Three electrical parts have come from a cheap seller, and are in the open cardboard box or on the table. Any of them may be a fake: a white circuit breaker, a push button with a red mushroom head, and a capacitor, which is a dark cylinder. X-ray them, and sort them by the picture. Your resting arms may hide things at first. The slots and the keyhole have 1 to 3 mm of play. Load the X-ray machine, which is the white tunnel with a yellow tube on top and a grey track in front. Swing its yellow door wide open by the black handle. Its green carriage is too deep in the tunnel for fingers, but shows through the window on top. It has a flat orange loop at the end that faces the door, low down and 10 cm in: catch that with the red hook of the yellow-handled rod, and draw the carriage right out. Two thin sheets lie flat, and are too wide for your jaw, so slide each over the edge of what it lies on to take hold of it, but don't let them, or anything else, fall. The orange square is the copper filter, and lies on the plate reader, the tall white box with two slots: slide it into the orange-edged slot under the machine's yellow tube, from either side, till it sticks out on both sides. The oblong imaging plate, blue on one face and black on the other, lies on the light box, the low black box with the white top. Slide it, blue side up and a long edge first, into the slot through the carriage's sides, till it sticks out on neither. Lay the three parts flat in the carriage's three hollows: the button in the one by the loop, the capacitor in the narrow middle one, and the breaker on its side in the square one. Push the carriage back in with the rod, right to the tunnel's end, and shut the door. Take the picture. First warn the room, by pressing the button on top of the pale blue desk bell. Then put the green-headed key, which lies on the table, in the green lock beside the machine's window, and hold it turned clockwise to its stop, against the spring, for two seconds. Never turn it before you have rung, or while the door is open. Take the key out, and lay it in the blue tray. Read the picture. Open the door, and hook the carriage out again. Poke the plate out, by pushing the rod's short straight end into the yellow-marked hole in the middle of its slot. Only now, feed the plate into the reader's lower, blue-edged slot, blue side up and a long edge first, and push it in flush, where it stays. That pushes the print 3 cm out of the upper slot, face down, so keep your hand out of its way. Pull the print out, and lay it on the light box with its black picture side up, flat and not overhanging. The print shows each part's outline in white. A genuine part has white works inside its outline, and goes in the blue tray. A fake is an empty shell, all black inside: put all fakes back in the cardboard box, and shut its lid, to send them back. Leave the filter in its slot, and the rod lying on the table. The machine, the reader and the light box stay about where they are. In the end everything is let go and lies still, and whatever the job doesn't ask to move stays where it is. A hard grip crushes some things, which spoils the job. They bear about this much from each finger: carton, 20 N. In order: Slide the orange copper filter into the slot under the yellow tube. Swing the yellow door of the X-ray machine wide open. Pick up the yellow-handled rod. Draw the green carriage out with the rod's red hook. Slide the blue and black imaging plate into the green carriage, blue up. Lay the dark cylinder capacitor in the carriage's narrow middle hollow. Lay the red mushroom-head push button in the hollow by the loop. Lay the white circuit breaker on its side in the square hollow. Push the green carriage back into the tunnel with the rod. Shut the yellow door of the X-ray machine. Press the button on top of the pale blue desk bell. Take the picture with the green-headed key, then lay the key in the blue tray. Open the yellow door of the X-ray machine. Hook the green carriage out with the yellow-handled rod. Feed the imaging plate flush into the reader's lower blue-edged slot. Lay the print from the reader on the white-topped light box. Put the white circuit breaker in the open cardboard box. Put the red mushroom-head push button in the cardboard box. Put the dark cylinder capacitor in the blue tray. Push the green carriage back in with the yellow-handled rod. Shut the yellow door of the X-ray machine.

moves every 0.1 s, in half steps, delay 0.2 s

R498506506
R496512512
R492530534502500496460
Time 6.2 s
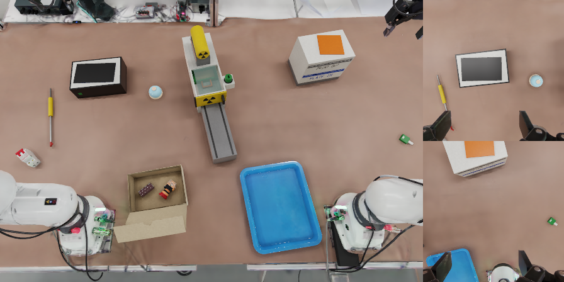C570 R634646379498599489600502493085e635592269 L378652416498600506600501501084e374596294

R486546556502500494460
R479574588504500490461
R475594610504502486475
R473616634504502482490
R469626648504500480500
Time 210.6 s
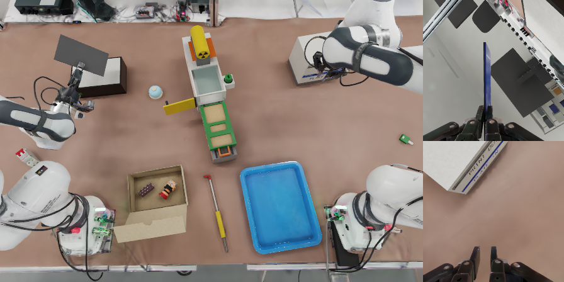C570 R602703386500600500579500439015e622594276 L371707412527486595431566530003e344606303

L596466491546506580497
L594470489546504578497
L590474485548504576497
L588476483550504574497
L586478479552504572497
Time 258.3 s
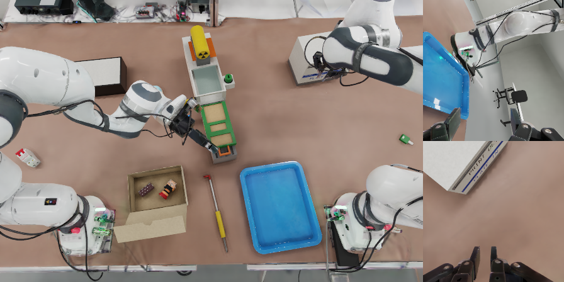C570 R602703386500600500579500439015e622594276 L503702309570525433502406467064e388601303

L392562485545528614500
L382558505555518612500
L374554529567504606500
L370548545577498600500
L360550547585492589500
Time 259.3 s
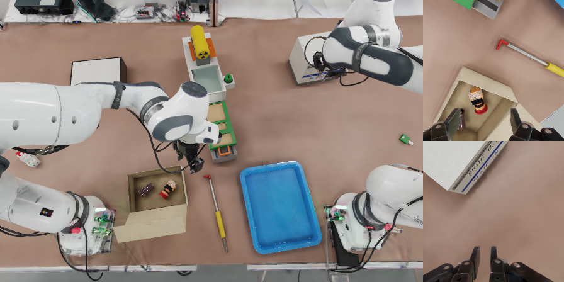C570 R602703386500600500579500439015e622594276 L471726303481595474566493425064e392595281

L320574469528508522500
L340560477522506518500
L376536491518504514500
L404520499516500510500
L434506512514500506500
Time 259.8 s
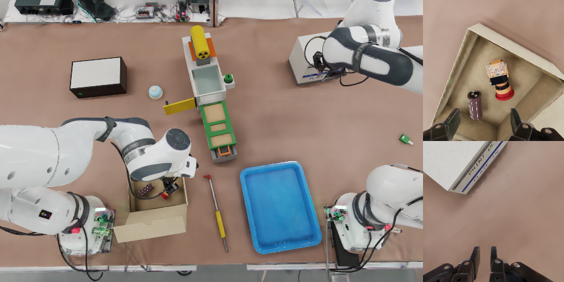C570 R602703386500600500579500439015e622594276 L446742292468594486561509421064e390594269

L450498518512498504500e478498462
L460494520510498504500e480498468
L462492520508498504500
L464492522508496506500
L462492524508496506500
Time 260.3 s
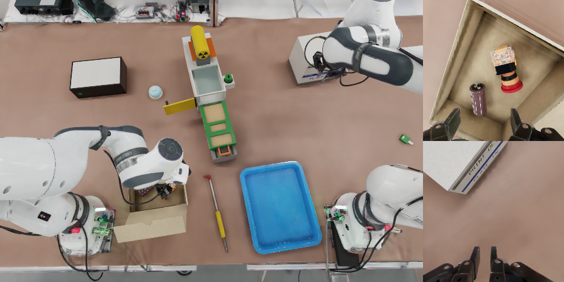C570 R602703386500600500579500439015e622594276 L442743291468594489560511421064e388593265

L466492522508498506500
L474492518508498504500
L484492512506502504500
L490494506
L496496502
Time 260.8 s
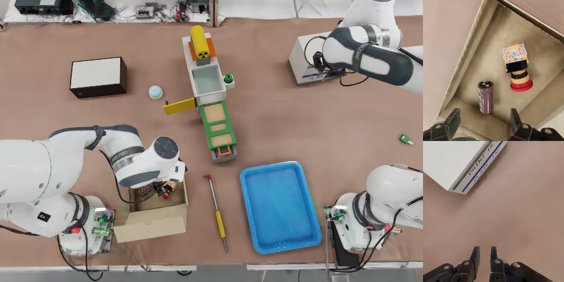C570 R602703386500600500579500439015e622594276 L438743293467594491562514423064e387593263

hold
hold
L504504498
L504504496
L504504496
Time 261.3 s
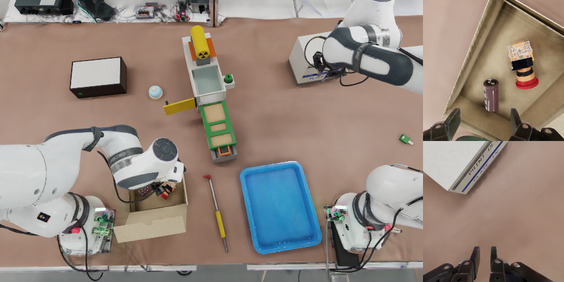C570 R602703386500600500579500439015e622594276 L437742294466594493560516422064e386593261

L504504496
L504504496
L504504496
L504504496
L500516494496498500486
L494526494494496498486
L490538494492496498487
L488546496490496496500
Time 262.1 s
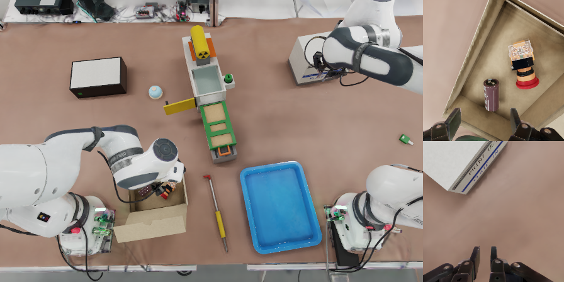C570 R602703386500600500579500439015e622594276 L437743293465593492561516422050e387593263

L490540500492496496500
L494530500496496496500
L498518502
L502512504
L500512506
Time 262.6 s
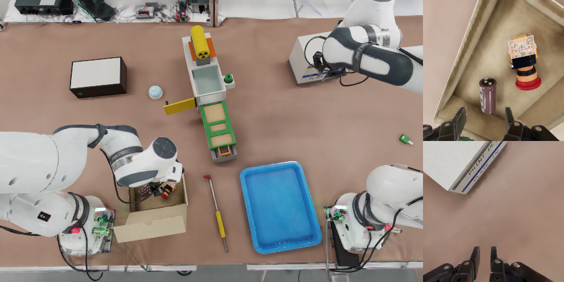C570 R602703386500600500579500439015e622594276 L435747292465593487562512423050e389593268

L498516506
L492526504
L488534500
L488540498
L488544494
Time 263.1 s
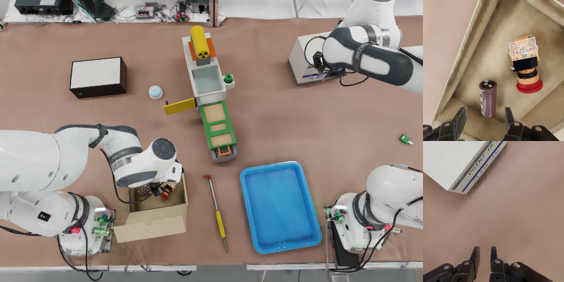C570 R602703386500600500579500439015e622594276 L434749293466593489562513423050e390594270

L490542492
L490540490
L492538492
L490536494
L490534494
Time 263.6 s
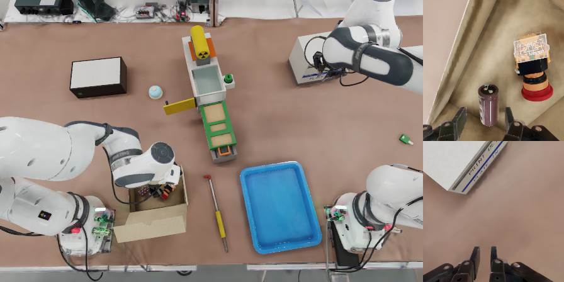C570 R602703386500600500579500439015e622594276 L432755292465593489562514423050e392595278

L490532494
L492528494
L494522496
L498516496
L498510498
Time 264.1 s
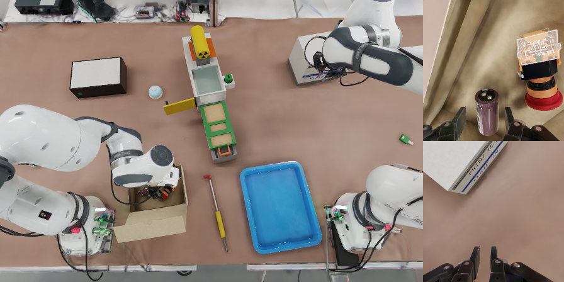C570 R602703386500600500579500439015e622594276 L431760291465593488562513423050e394596284

L500506498
L500504500
L500504500
L498504500
L498504500
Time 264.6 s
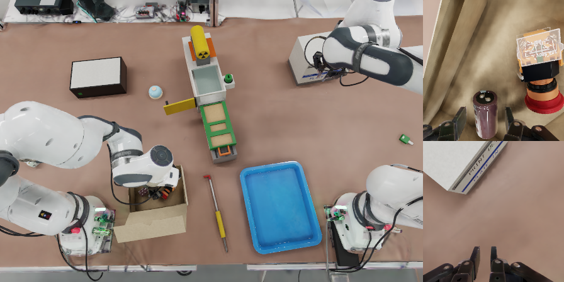C570 R602703386500600500579500439015e622594276 L431761291466593488562513423050e395597286

hold
L498500500498500500460
L500500498498500500460
L500500498498500500460
L502500498498502500467
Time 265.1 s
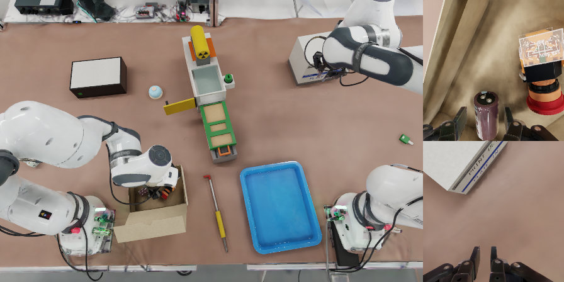C570 R602703386500600500579500439015e622594276 L430761291467593488563512423033e395597286

L502500496498502500471
L502500496498502500471
L502500496498502500471
hold
hold
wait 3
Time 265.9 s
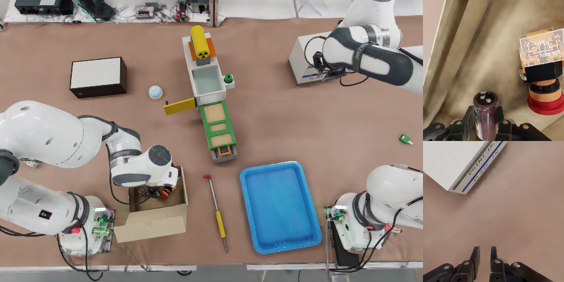C570 R602703386500600500579500439015e622594276 L430761291467593488563512423029e395597286

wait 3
L502496500
L502492500
L504482500
L504472502
L506452512
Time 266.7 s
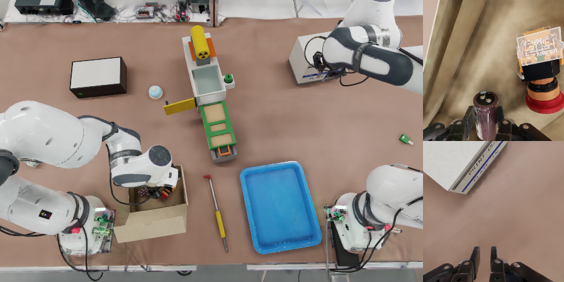C570 R602703386500600500579500439015e622594276 L431761290467593486562511422029e395597285

L506434522506500502490
L522408546508506498490
L536390566512512496490
L565382594510522490490
L593382611508528486490
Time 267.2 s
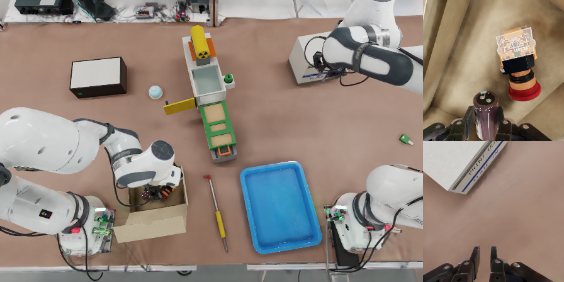C570 R602703386500600500579500439015e622594276 L435754289468593480562504421029e393595280

L619394627502530482490
L635406637498532482490
L641424647498532484490
L649440647496530486490
L657456643494526490490
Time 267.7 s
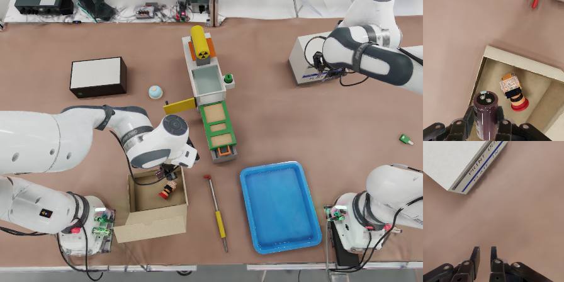C570 R602703386500600500579500439015e622594276 L457736310477597489544501410029e392595278

L661464643494524492490
L663470645498522494490
L665474645500520496490
L653486633504518498490
L645496621506516502490
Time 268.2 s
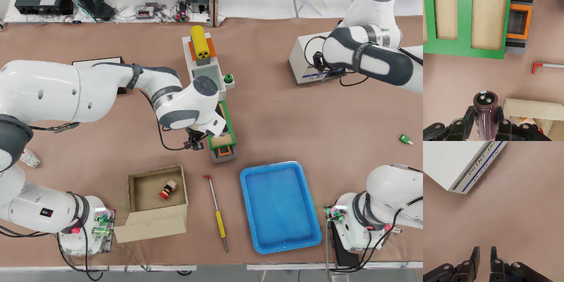C570 R602703386500600500579500439015e622594276 L485729335484598491529496404029e399604301

L613514593508512504490
L588526573508508506490
L554526548508504506490
L528518534508502506490
L512500524508502504490
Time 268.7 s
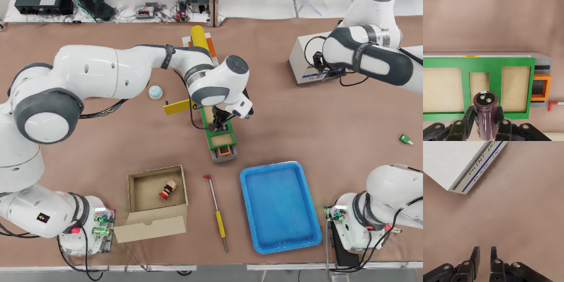C570 R602703386500600500579500439015e622594276 L505734350484598491523495403029e411619317

L504484520510502504490
L502476520510502504490
L502472518512502504490
L500474518512502504490
L500474516510502504490
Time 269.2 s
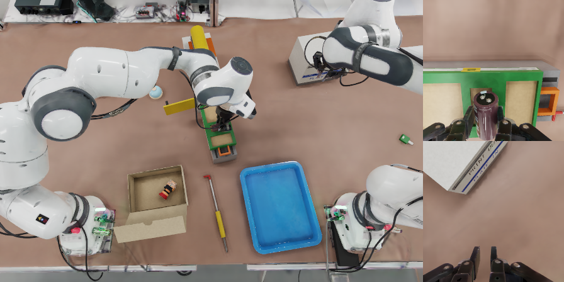C570 R602703386500600500579500439015e622594276 L506737351485598490523494403029e414624319

L498476512510502506490
L496480508508502504490
L494486506506500504490
L494492502
L492496502
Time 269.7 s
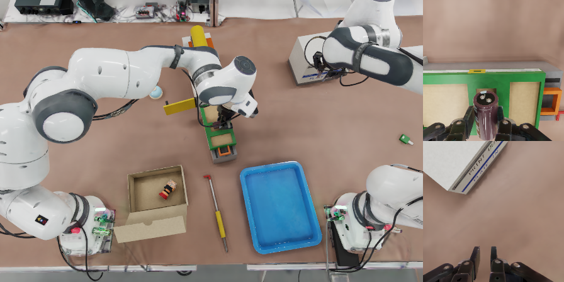C570 R602703386500600500579500439015e622594276 L507734353483598495521498402029e415623318

L494502500
L496504498
L498506496
L498504496
L498504496
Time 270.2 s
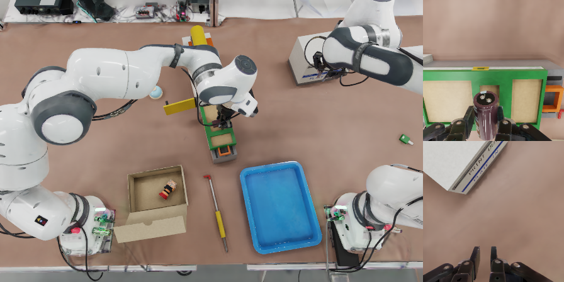C570 R602703386500600500579500439015e622594276 L506733354482598496522500402029e415622317

L500504496
L500502496
hold
hold
hold
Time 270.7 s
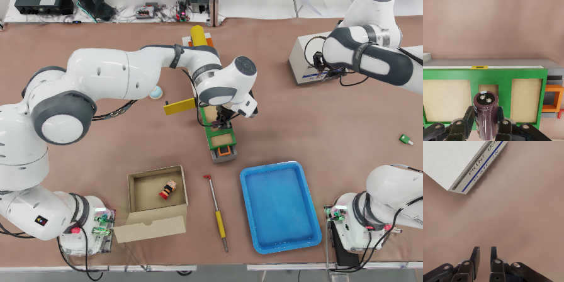C570 R602703386500600500579500439015e622594276 L506734353481598495522500402029e415622317

hold
L502504500
L504508500
L504514500
L504522500
L504524502
L506526504
L508522506
L508520508
L508518508
L506518508
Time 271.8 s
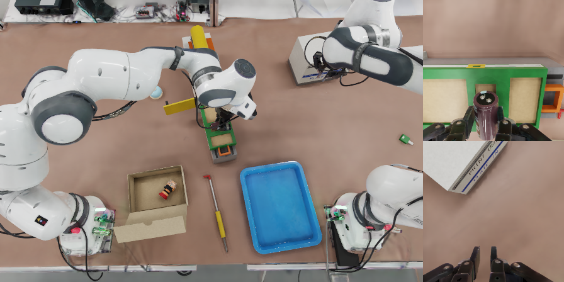C570 R602703386500600500579500439015e622594276 L505736352481598495522500402029e415622317

L504518506
L500518506
L498518506
L496516506500500500490
L498514506500500504490
L500512508500502508490
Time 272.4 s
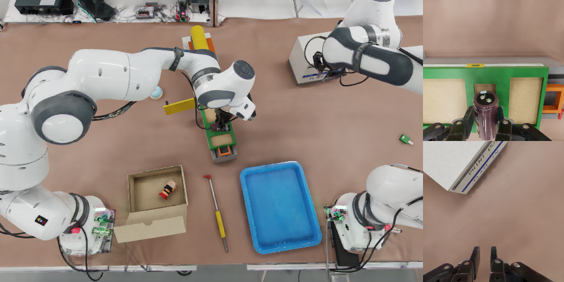C570 R602703386500600500579500439015e622594276 L504737352481598495522499403029e415623317

L504512508498500512490
L506512506496500518490
L510514508496500520490
L518518510496500518490
L522520510496500514490
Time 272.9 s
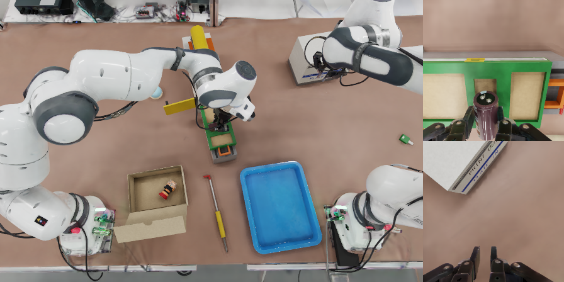C570 R602703386500600500579500439015e622594276 L502737352474597494522500402029e416624317

L520520510496500512490
L518516510498500508490
L516514510
L514512510
L510510508
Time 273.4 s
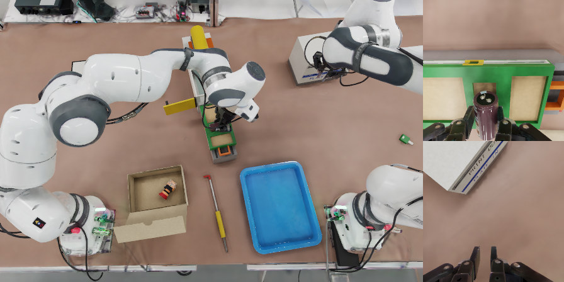C570 R602703386500600500579500439015e622594276 L503738352469595493522500402029e421629318

L510510508
L510510508
L510508508500500498514
L510508508500500498514
L508508506500500496514
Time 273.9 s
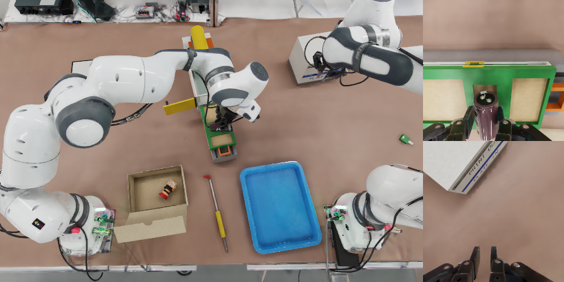C570 R602703386500600500579500439015e622594276 L504738352466594493522500402029e422631318

L506506502498502498508
hold
L498492496
L496492494
L496492494
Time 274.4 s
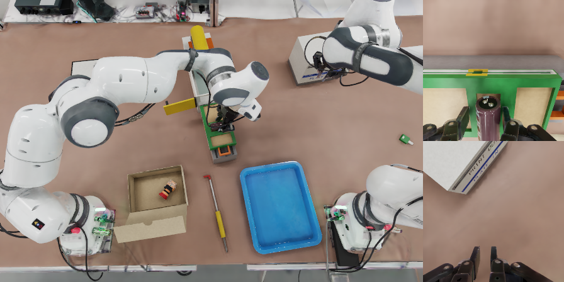C570 R602703386500600500579500439015e622594276 L505740354468594492523500403043e423633319

L496492494
L496492496
L496492496
L494492496
L494492496
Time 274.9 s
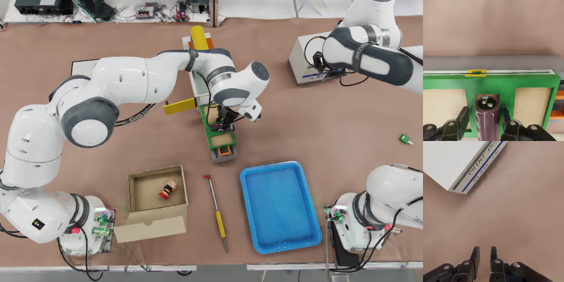C570 R602703386500600500579500439015e622594276 L505740353468594492521500402043e423633319

L494492496
L494492496
L494494496
L494494496
L494498494
L494500494
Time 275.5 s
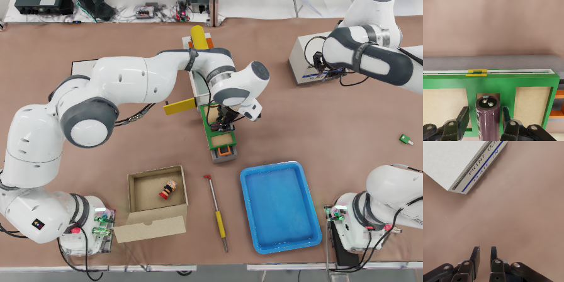C570 R602703386500600500579500439015e622594276 L505739354468594493521500402043e423633318

L494500496
L496500496
hold
hold
hold
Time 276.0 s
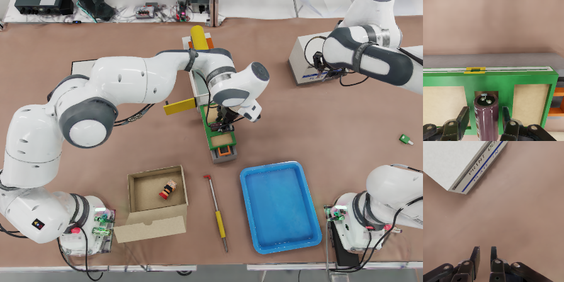C570 R602703386500600500579500439015e622594276 L505739353467594493521500402043e423632318

L500494500
L502488500
L504474500
L508462500
L512444500
L514430500
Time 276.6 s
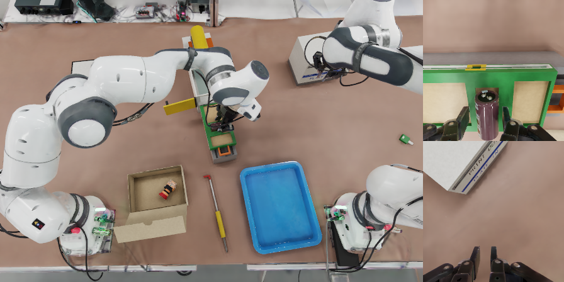C570 R602703386500600500579500439015e622594276 L504737353467594492522500402043e422631318

L502426486500498498525
L488430470500496498525
L454452436502490500524
L423472408502484502511
L389500379506472502500
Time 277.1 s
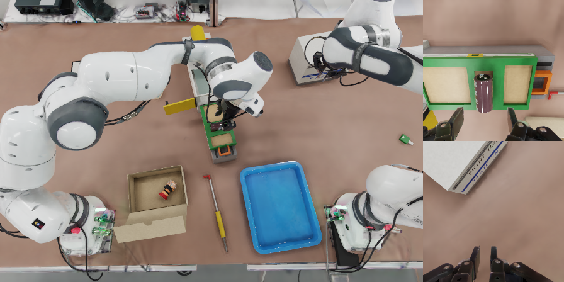C570 R602703386500600500579500439015e622594276 L504724349468594491523499403068e418624314

L371520365508464500500
L357534359510454498500
L349540357512446498500
L351542361514438496500
L355542365516434494500
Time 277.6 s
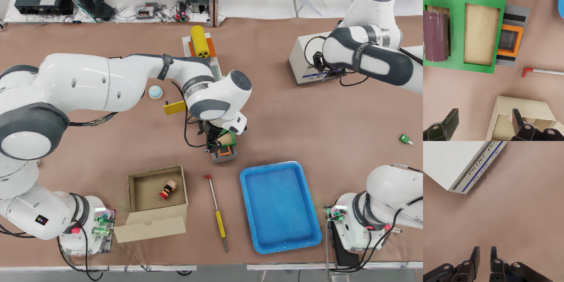C570 R602703386500600500579500439015e622594276 L484727323468593482543497410068e406608302

L369544379516436492500
L381544395516438492500
L410544425516450492500
L436542448516462492500
L470532474514478494500
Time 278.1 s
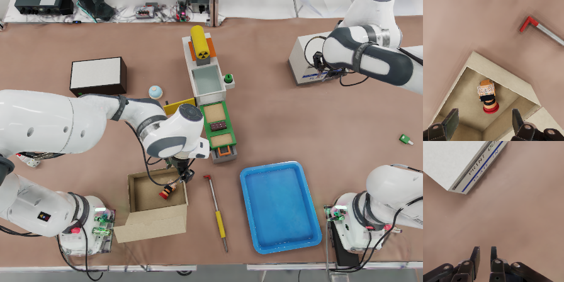C570 R602703386500600500579500439015e622594276 L459738297478593472575498434068e394596282

L496524488512488494500
L518510498508494494500
L530500502506496494500
L534494502506498494500
L534494502506498494500
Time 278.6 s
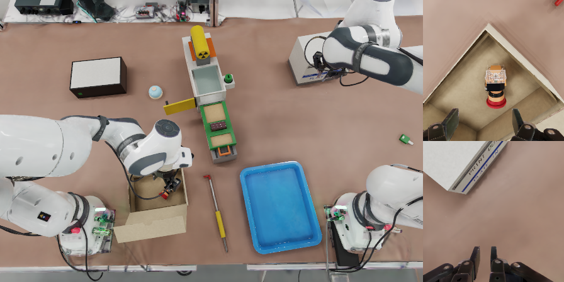C570 R602703386500600500579500439015e622594276 L451744293480595474581501441068e390594274

L534494502504498494500
L534494502504500494500
L528494500504500494500
L524494498
L516496498
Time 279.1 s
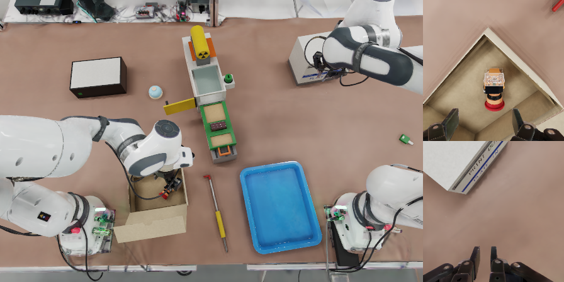C570 R602703386500600500579500439015e622594276 L453744294482595476581500441068e390594274

L508496498
hold
hold
hold
hold
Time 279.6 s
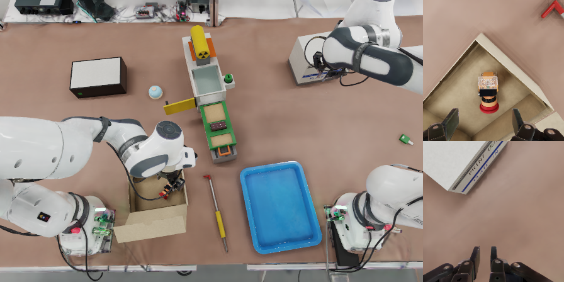C570 R602703386500600500579500439015e622594276 L455743293484596477581500441068e391594274

L496506498
L496512496
L492528494498500502486
L490542490498500502486
L488554486498500502487
L486562486
L488562486
L488558488
